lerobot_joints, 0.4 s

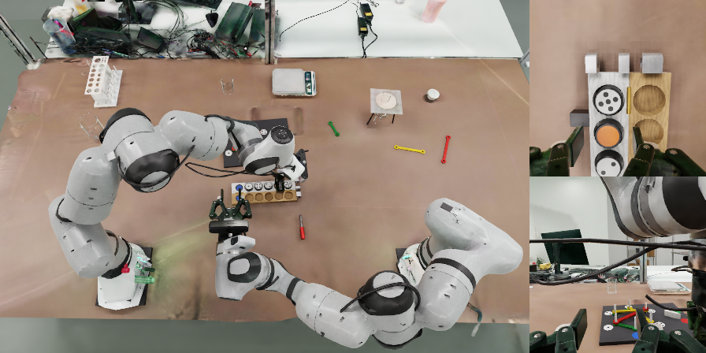R joints 139 77 -62 -91 -32 122 123, 208 147 170, 100 3 1, 3 -100 0, 56. L joints -56 34 -6 -110 8 144 19, 306 -20 32, 0 1 -100, -100 -7 0, 55. Camera -300 28 1286, 45 0 -89, 0 -100 0
{"right_j1.pos": 138.9, "right_j2.pos": 77.4, "right_j3.pos": -62.0, "right_j4.pos": -91.0, "right_j5.pos": -31.9, "right_j6.pos": 122.0, "right_j7.pos": 122.7, "right_grip.pos": 64, "left_j1.pos": -55.6, "left_j2.pos": 34.2, "left_j3.pos": -6.4, "left_j4.pos": -110.3, "left_j5.pos": 8.5, "left_j6.pos": 143.7, "left_j7.pos": 18.9, "left_grip.pos": 63}

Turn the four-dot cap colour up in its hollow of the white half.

{"right_j1.pos": 138.9, "right_j2.pos": 77.4, "right_j3.pos": -62.0, "right_j4.pos": -91.0, "right_j5.pos": -31.8, "right_j6.pos": 122.0, "right_j7.pos": 122.7, "right_grip.pos": 63, "left_j1.pos": -54.2, "left_j2.pos": 28.6, "left_j3.pos": -6.7, "left_j4.pos": -115.9, "left_j5.pos": 7.9, "left_j6.pos": 143.9, "left_j7.pos": 20.3, "left_grip.pos": 63}
